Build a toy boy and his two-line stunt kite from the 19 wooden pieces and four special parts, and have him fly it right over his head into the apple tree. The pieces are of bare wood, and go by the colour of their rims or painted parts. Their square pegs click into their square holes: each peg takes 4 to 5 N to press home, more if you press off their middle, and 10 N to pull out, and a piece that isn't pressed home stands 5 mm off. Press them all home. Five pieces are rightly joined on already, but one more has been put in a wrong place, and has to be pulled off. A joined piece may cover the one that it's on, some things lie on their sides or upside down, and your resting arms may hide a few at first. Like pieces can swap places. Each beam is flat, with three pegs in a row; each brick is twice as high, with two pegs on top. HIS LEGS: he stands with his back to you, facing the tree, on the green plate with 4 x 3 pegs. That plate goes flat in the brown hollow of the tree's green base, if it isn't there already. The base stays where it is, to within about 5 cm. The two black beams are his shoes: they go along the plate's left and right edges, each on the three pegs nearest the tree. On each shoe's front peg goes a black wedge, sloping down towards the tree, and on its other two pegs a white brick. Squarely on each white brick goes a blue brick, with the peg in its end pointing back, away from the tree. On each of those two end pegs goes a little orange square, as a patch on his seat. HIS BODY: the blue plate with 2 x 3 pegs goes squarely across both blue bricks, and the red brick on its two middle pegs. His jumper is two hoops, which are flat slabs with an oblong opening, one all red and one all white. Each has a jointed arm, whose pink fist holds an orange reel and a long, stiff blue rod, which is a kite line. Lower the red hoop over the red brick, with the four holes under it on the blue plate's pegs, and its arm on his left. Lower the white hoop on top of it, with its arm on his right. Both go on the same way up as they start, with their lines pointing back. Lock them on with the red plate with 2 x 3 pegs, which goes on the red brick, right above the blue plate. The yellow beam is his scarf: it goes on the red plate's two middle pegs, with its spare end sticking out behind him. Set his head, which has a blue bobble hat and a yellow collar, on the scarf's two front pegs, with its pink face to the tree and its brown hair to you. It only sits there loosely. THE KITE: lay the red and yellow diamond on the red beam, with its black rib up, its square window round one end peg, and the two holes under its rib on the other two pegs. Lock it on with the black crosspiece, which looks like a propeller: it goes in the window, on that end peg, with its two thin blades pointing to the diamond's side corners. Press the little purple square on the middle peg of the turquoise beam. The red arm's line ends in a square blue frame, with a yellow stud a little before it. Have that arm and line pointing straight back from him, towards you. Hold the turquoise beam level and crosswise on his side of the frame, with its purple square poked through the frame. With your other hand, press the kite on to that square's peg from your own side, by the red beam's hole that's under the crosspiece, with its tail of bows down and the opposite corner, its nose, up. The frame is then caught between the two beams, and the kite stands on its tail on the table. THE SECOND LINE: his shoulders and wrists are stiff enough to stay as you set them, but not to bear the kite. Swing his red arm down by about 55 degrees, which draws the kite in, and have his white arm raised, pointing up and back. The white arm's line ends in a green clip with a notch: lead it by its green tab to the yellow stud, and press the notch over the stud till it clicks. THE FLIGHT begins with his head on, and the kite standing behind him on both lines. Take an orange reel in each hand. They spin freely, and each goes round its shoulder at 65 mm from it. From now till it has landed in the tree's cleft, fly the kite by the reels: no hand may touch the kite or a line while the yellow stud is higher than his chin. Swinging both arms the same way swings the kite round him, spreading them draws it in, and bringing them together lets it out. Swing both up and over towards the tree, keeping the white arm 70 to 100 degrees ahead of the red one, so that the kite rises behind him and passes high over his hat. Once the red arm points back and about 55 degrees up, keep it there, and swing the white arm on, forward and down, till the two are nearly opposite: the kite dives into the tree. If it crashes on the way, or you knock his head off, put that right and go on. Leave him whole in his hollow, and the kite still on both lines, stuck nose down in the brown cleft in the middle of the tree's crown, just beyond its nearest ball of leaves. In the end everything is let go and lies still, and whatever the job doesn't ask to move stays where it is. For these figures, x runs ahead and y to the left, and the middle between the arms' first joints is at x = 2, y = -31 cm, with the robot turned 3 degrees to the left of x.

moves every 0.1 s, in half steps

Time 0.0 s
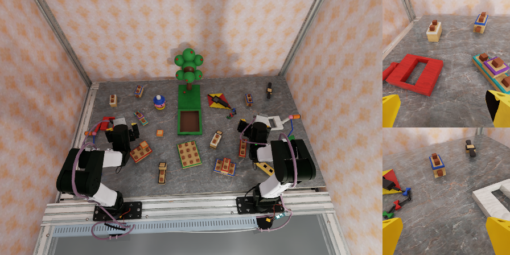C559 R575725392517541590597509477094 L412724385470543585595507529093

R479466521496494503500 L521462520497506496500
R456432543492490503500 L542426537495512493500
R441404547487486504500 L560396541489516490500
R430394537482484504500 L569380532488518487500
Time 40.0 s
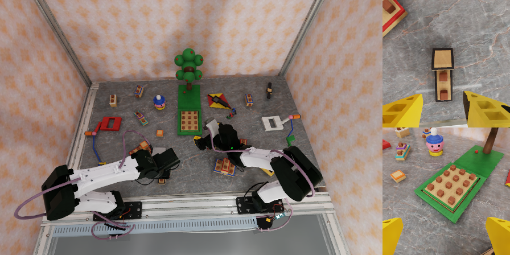C559 R511717374443545569577500563093 L464721328502594533600499497044

hold
hold
hold
hold
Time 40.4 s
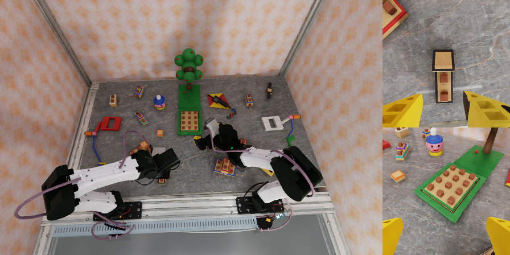C559 R511717374443545569577500563093 L464721328501594534600500497044

hold
hold
hold
hold
L501514503
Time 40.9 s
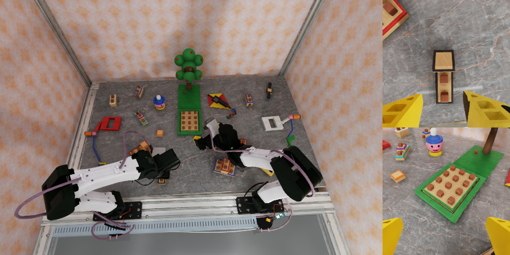C559 R511717374443545569577500563093 L464722328501594534600500497044

L500528504
L501538507
L504538511
L508522511
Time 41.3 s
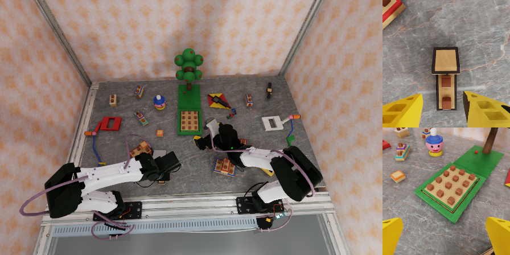C559 R511717374443545569577500563093 L463728328499594533600502497044

L510520512
L507518513
L505522512
L502516510
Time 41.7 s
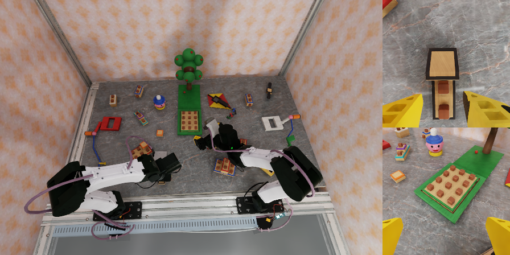C559 R511717374443545569577500563093 L464731328500594534600501498044

L504512511
L503512513
L501514512
L499516511
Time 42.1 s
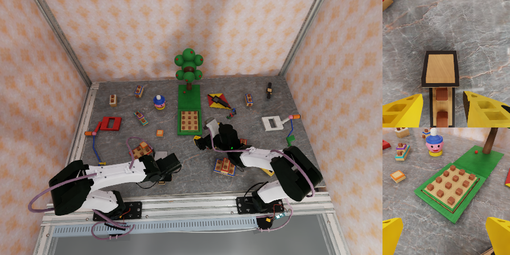C559 R511717374443545569577500563093 L464733329500594534600500498044

L500514509
L501510507
L501504507
L499500506
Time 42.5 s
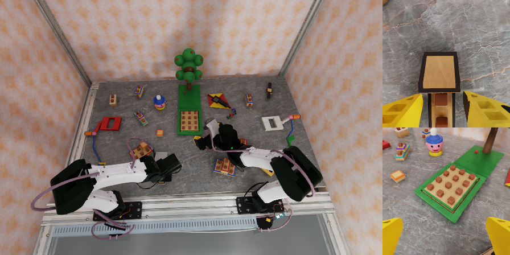C559 R511717374443545569577500563093 L465735329501594535600500498044

L499500506
L498500504
L498500504
L496500503
L498500504
L498500504
L496500503
L498500504
L498500504
L498500504
L496500504
L495500506
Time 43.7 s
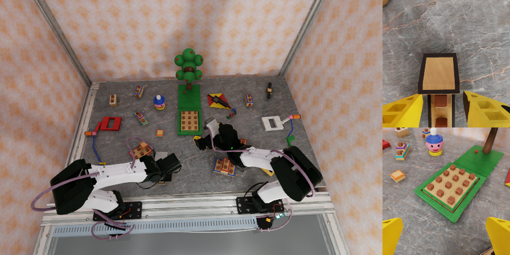C559 R511717374443545569577500563093 L464735330501594535600500498044

L495500506499504502460
L497500505499504502460
L499500502497504501479
L499500502498502499488
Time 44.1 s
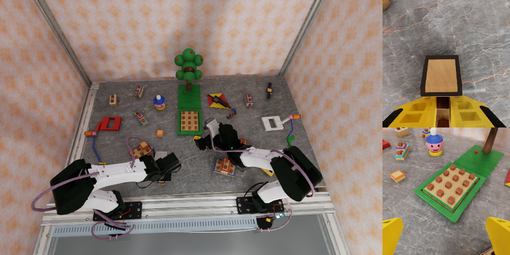C559 R511717374443545569577500563093 L464735330500594535600501497013

L499500502498502499488
L499500502498502499488
hold
hold
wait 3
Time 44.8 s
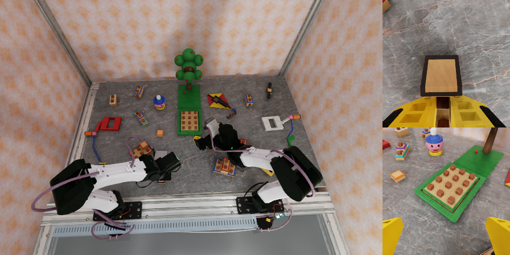C559 R511717374443545569577500563093 L464735331500594535600501497013

hold
hold
L513464506503500495490
L521430515506498487490
L539406538508494484490
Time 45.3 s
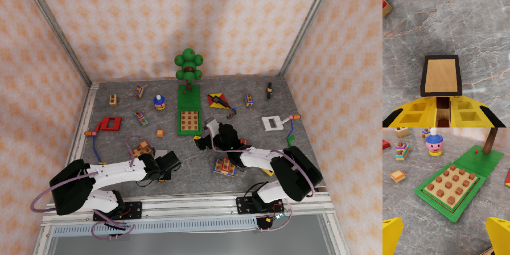C559 R511717374443545569577500563093 L465732332502593536600499497013

L554390558512490479490
L556396571512488481490
L549408571508488484490
L541414574507490486490
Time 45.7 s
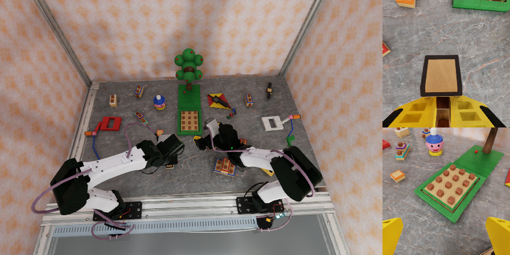C559 R511717374443545569577500563093 L474717344510590543599487504013

L539410575508490484490
L537400579511490483490
L537396579512490481490
L528400579511490483490
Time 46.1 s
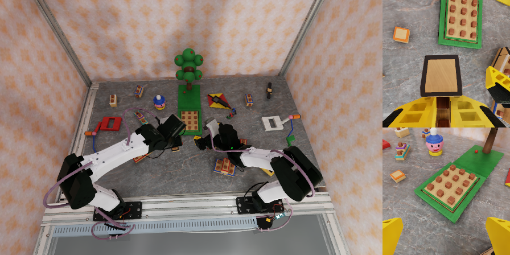C559 R511717374443545569577500563093 L479702358516585550597477510013

L520406577510492485490
L505440576499492497490
L491472576489494508490
L484510572479498519490
